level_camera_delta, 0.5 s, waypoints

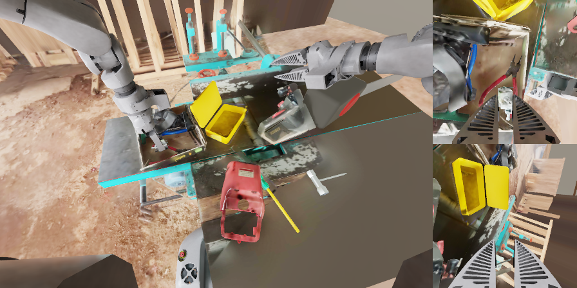R 200 324 552, -57 48 66, -46 -86 23, 37. L -220 528 390, 11 99 -5, 47 -10 -88, 29. Base. Head 0 54. Camera 599, -1 80 59, 100 2 0

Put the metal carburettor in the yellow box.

R500500500500500500501 L649466522497461500471 B500500500
